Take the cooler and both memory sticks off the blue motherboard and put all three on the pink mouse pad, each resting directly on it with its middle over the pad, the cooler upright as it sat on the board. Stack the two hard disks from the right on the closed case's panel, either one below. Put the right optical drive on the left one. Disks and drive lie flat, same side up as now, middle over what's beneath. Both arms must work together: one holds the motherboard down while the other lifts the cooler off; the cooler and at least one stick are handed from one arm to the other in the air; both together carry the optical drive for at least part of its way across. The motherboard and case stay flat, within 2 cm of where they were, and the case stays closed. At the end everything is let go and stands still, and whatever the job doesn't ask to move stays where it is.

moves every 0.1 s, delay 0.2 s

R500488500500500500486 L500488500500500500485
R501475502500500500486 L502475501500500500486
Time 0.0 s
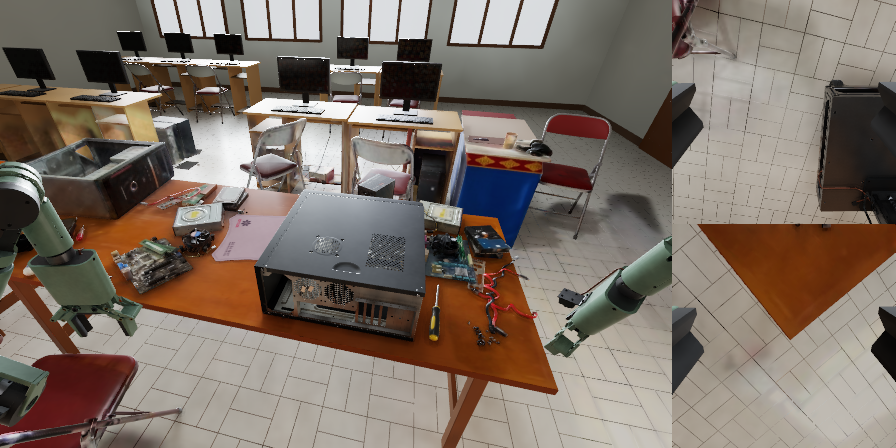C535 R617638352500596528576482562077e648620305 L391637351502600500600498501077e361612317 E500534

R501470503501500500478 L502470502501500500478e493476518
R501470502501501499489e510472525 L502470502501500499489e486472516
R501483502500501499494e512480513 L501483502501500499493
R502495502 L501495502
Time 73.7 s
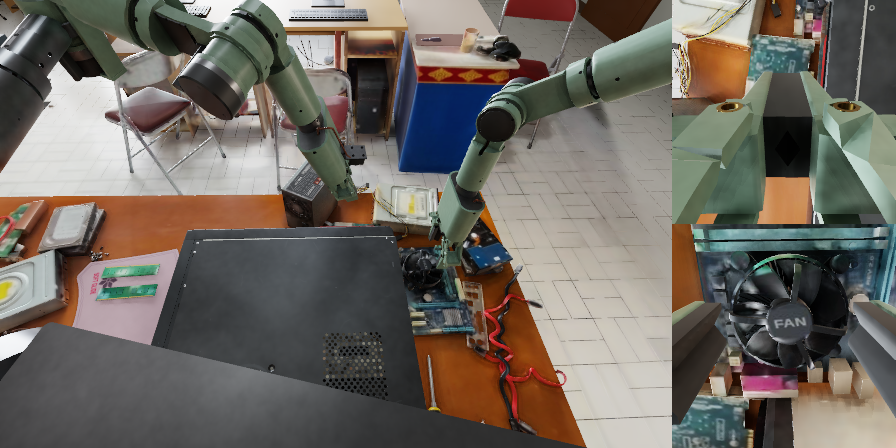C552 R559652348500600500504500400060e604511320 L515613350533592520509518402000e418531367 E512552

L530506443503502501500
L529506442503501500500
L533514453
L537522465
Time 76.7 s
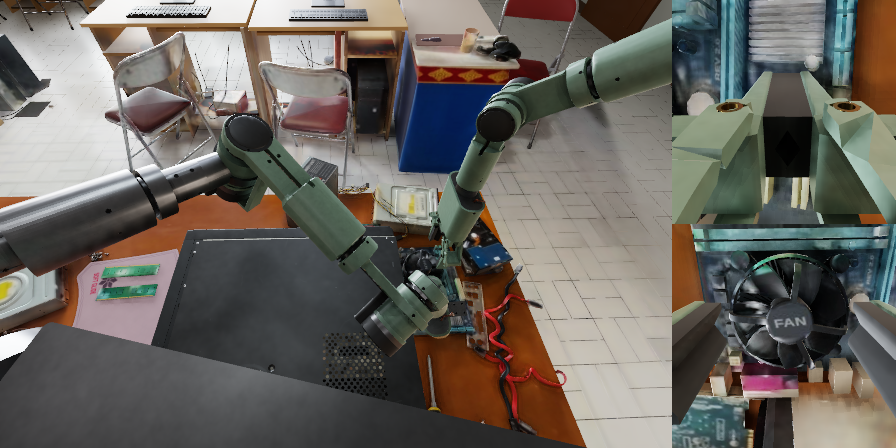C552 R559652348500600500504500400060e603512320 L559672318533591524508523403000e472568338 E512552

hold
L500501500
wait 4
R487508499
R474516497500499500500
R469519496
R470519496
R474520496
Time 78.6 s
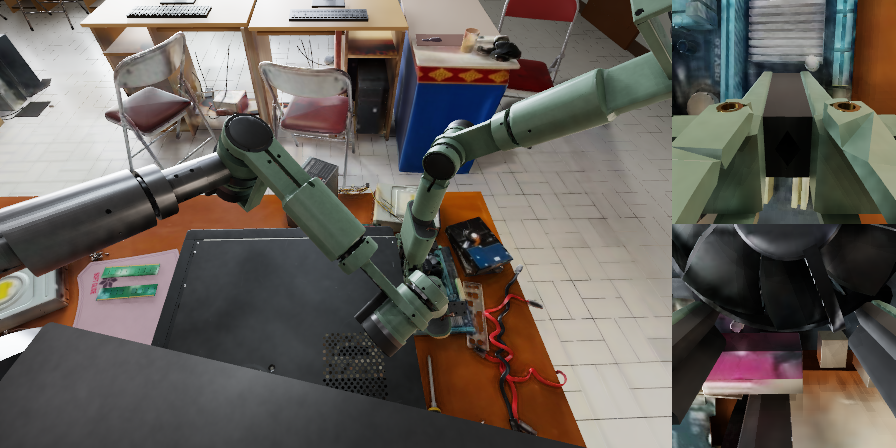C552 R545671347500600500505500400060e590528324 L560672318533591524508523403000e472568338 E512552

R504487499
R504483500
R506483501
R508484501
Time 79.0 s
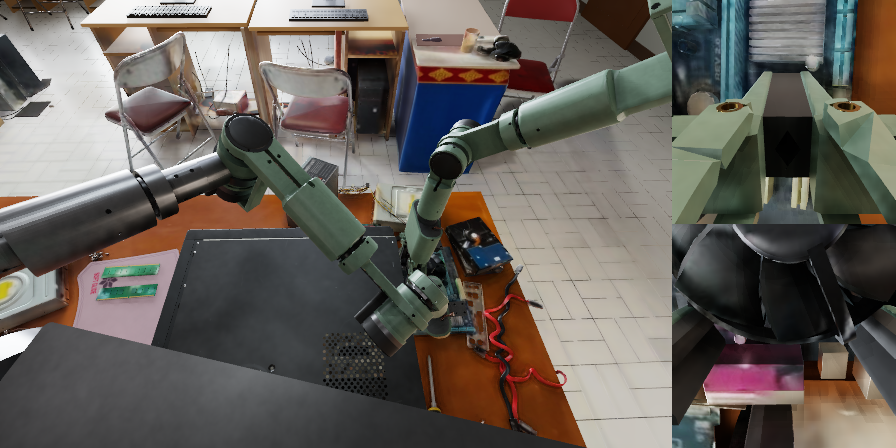C552 R546668347499600499505499400061e594527324 L560672318533591524508523403000e472568338 E512552

R509484501
R511485502
R512487501
R513489501
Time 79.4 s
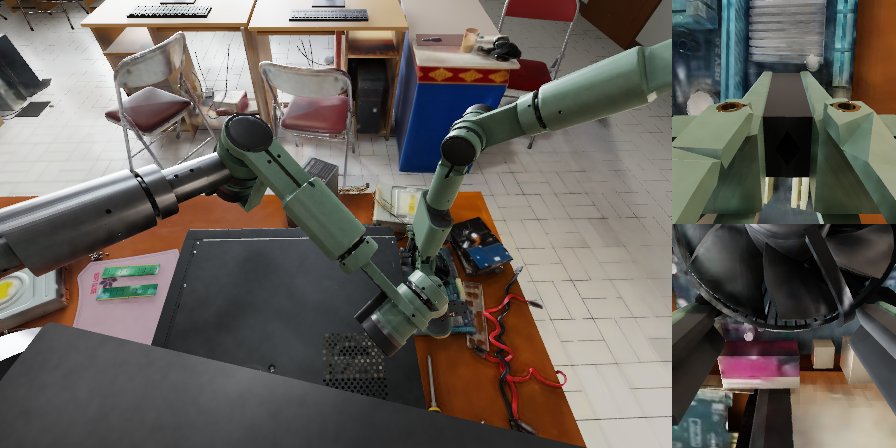C552 R550662347499600499505499400061e597521323 L560672318533591524508523403000e472568338 E512552

R515490501
R516491501
R517492502
R518494502
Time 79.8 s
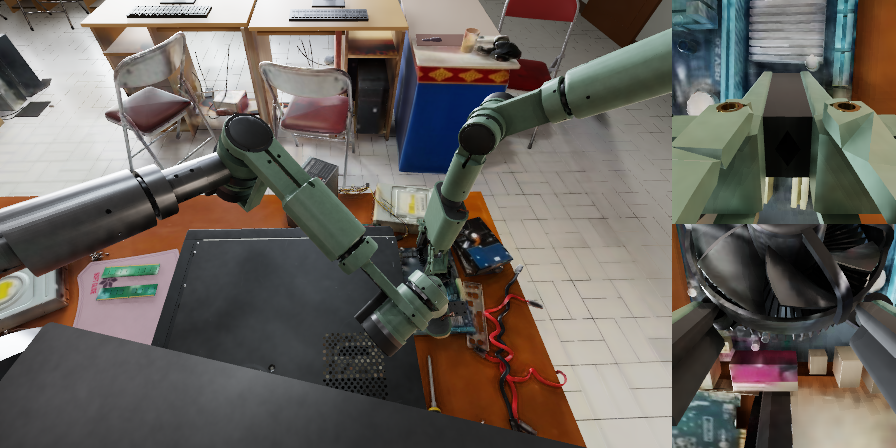C552 R554657347499600500505500400061e602517322 L560672318533591524508523403000e472568338 E512552

R519496501
R518497501
R519499502
R515497501
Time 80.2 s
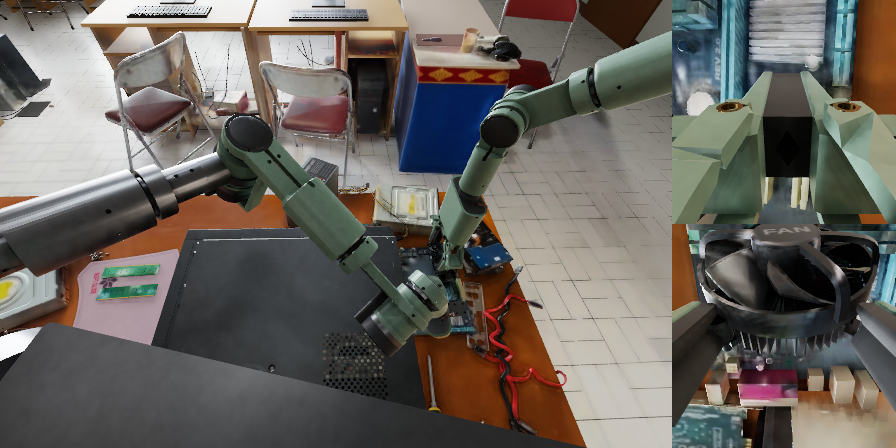C552 R563655348499600500505500400062e609514321 L560672318533591524508523403000e472568338 E512552

R512494501
R506489500
R501484500
R500489500
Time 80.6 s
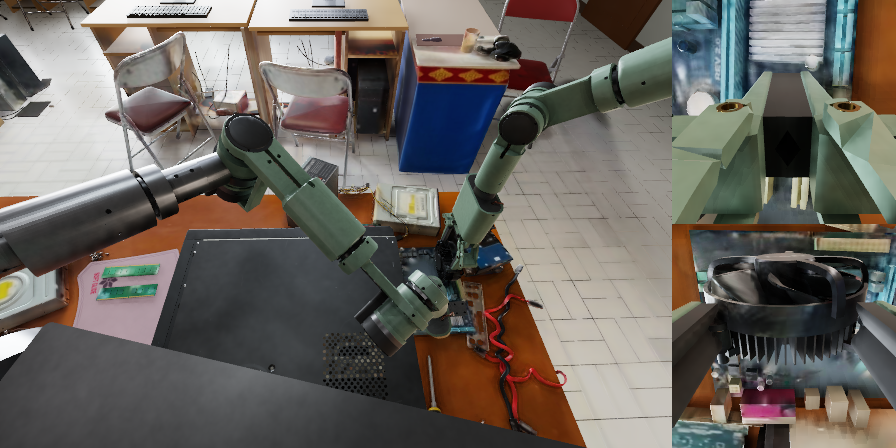C552 R569652348500600500505500400062e613512320 L560672318533591524508523403000e472568338 E512552

R500497500
hold
hold
R500495500500483500513
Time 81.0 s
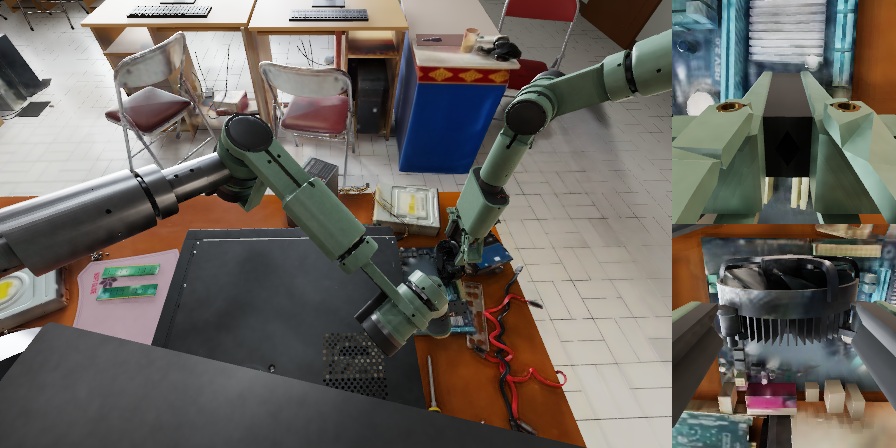C552 R569650348500600500505500400062e614510319 L560672318533591524508523403000e472568338 E512552

R501489500500466500513
R501493501500459500511
R501499500500455500500
R501501500500454500500
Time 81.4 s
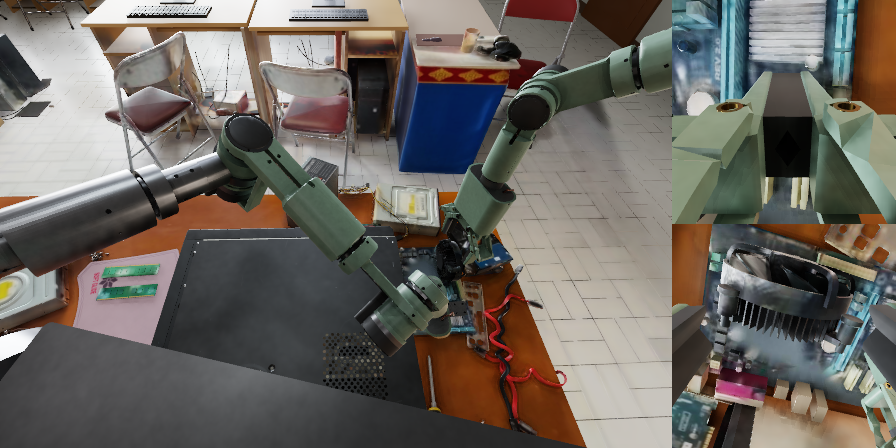C552 R569647348500600500548500412073e617510319 L560672318533591524508523403000e472568338 E512552

R501501500500454500500
R500502500500455500500
R500502500500454500500
R501505500500466500500
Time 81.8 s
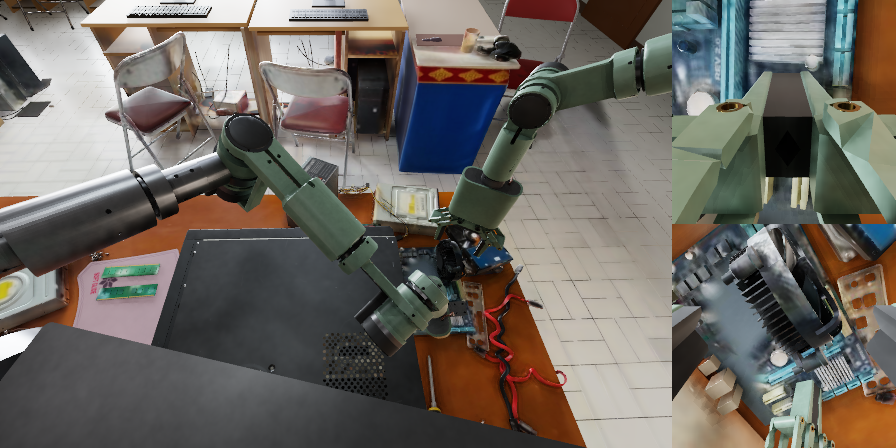C552 R569647348500600500594500467074e621514319 L560672318533591524508523403000e472568338 E512552

R501509500500479500500
R500514499500490500500
R500518500
R500520500
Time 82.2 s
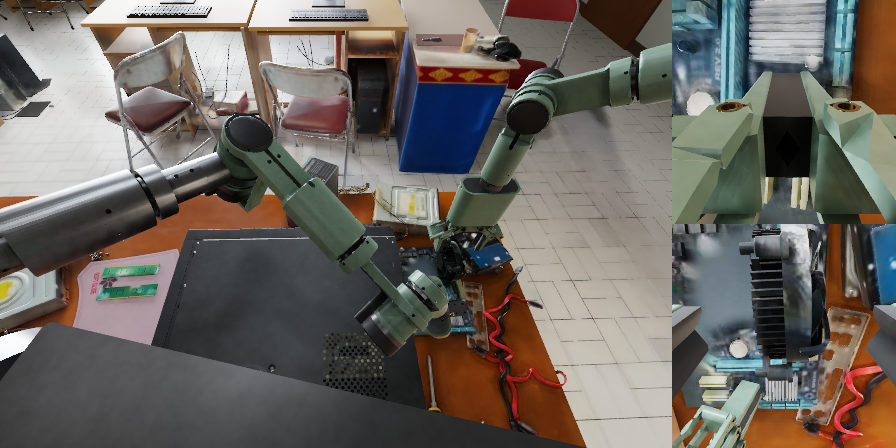C552 R570651348500600500600500504074e623519321 L560672318533591524508523403000e472568338 E512552

R500521499
R500515499
R500509500
R500504500500500500460
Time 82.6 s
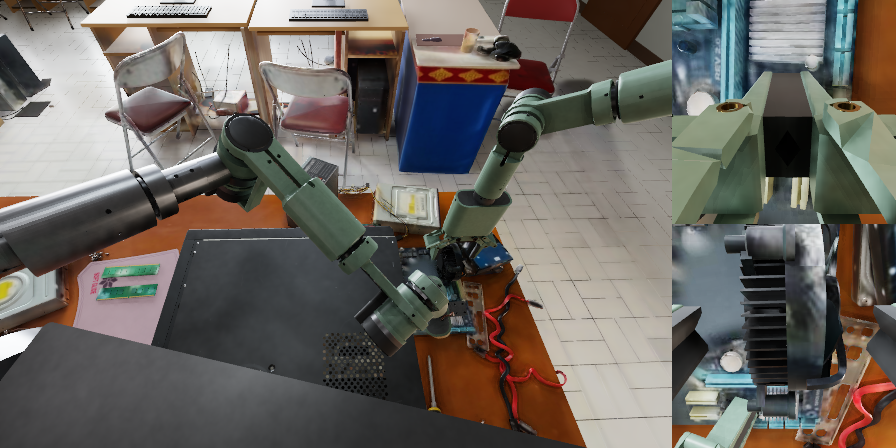C552 R569658347500600499600500504074e622523322 L560672318533591524508523403000e472568338 E512552

R500501500500500500460
R500500500500500500460
R500500500500500500460
R500500500500500500460
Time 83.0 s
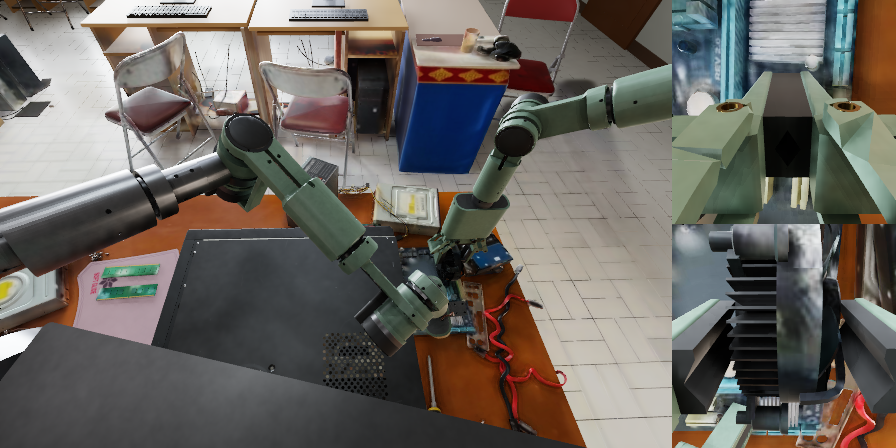C552 R569659348500600500600500504048e621524322 L560672318533591524508523403000e472568338 E512552

R500500500500500500460
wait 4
R500493500
R500485500
R500476501
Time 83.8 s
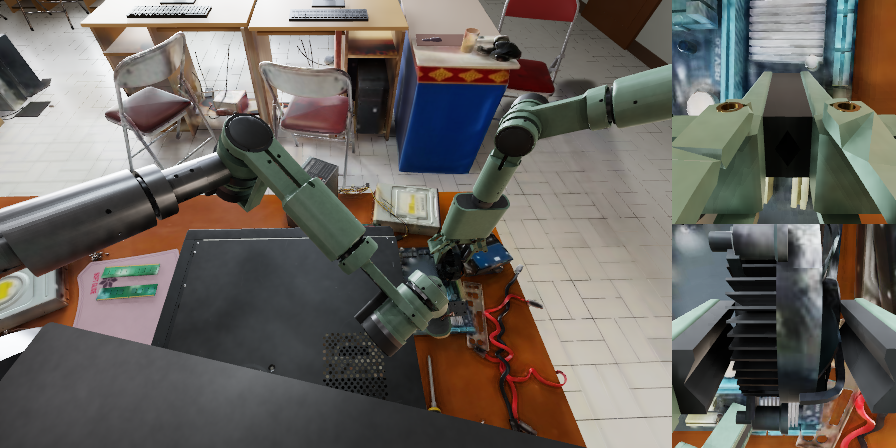C552 R569659348500600500600500504048e622523322 L560672318533591524508523403000e472568338 E512552

R500471501
R500468501499502501490 L498497499
R499467500499504502490 L496492498
R498470500496511505490 L490473492
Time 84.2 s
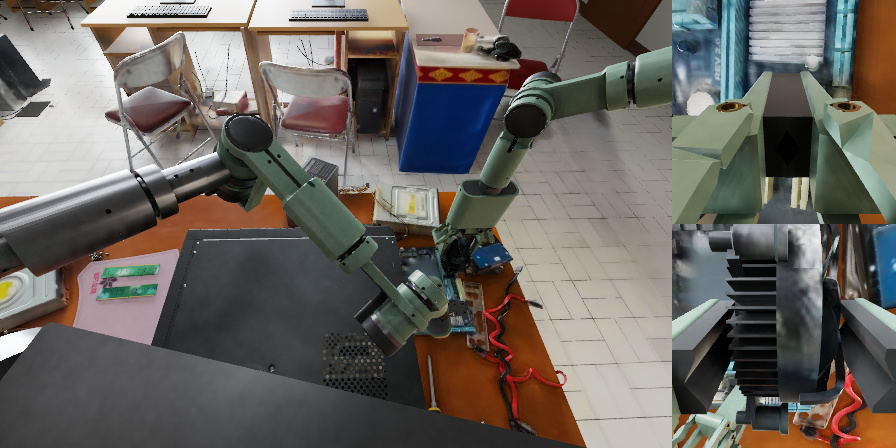C552 R570647348500600499600500503048e624517320 L560672318533591524508523403000e471567339 E512552

R497473501493518507490 L485456489
R498475501492522508490 L484447490500502498500
R497476500491523509490 L484443491500502496500e485474519
R497476500491523510490 L487440495498502492500e476477524
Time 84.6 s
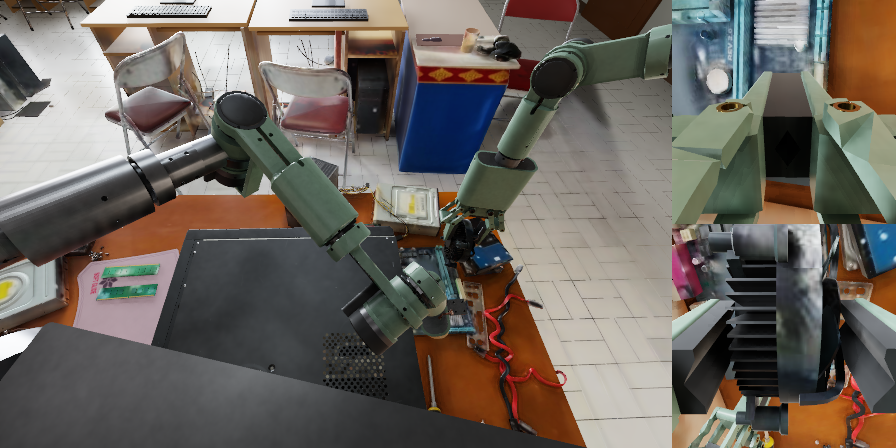C552 R568635348489599492597509479048e632513316 L554657313534591523507522403000e468560344 E512552

R497476500492522509490 L490439498497503488500
R497476501491522509490 L490440503497504487500
R497476501491523510490 L489441504497504488500
R495477501491523509490 L486452517497503486514
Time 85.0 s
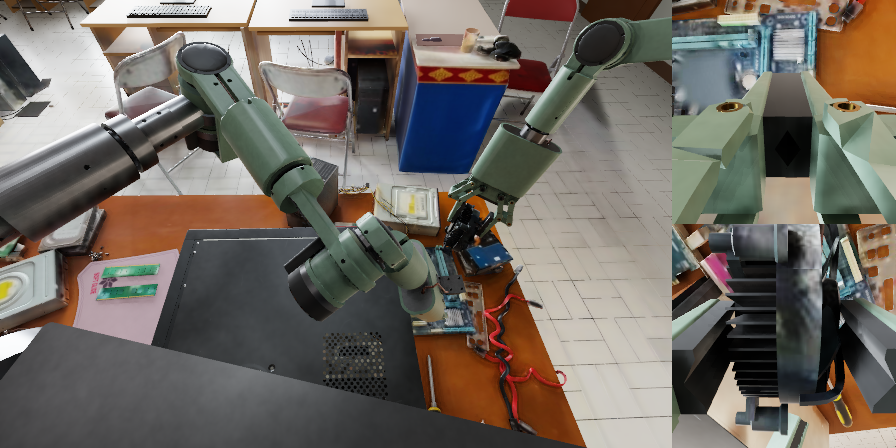C552 R567624348471595485582516445048e642513312 L548631312548586518506517402000e455551355 E512552

R494477502491523509490 L483463527497504485512
R485480503492522509490 L478474538496504485527
R479483504492522509490 L477479542495504484518e405536520
R476485505492522510490 L475482544495503484528e403537509
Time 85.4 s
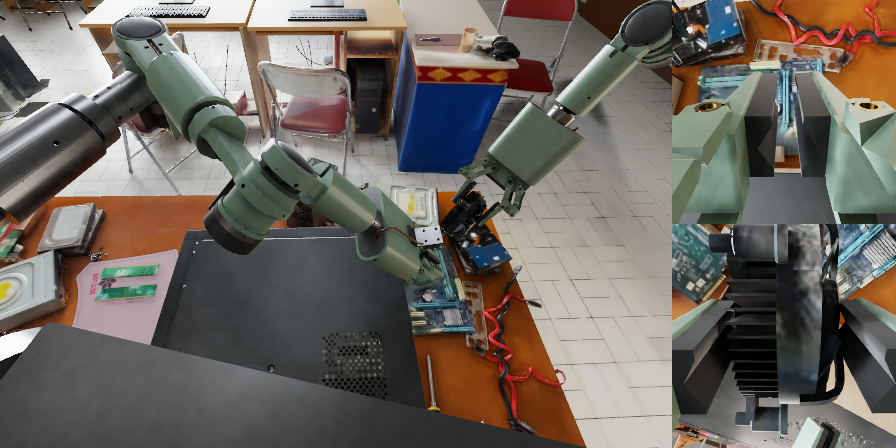C552 R564615349454588487555516418048e651514308 L542613322567574510502511401015e428552365 E512552

R476486506491523510490 L475482543495503484519
R476486506491523509490 L476482543495503484528
R475486505492522509490e514512495 L475482544495503484519
R475486505492522509490e515514495 L474482544495503484528
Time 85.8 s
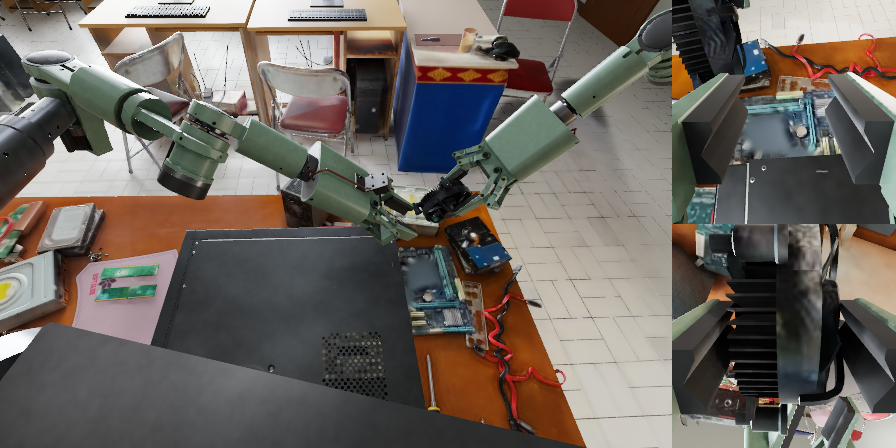C552 R552609351438579495521509403048e655515305 L532604339583556500497504400046e391560368 E512552

R476486506492522509490 L475480544495504484519
R486492503496512505490 L485489527497501492513
R497498501 L496497509e494499498
hold
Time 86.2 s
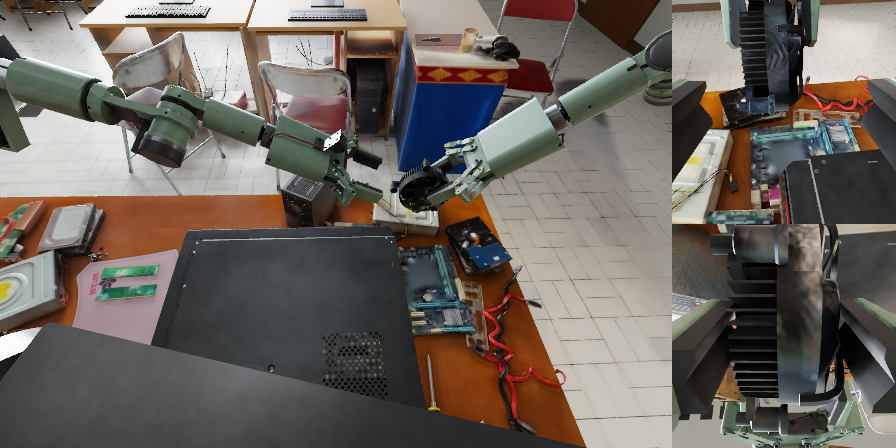C552 R543604352430571505492500400048e659517304 L523598356592538494494499400073e369555363 E512552

hold
hold
hold
L510505498
